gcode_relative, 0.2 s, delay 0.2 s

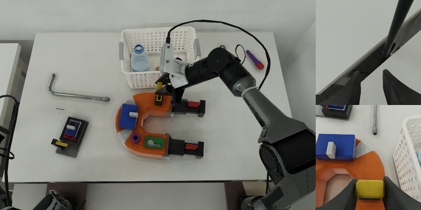R 342 -13 173, 7 67 -74, 99 -11 -1, 27. L 157 478 178, 43 52 -74, 77 -64 0, 25. Camera 2 5 856, 39 -1 -92, -1 -100 1

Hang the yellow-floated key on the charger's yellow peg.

T1 G91 G1 X-2.3 Y2.7 Z5.2 A0.0 B0.0 C0.0 S12.6
T2 G91 G1 X0.0 Y0.0 Z0.0 A0.0 B0.0 C0.0 S26.1
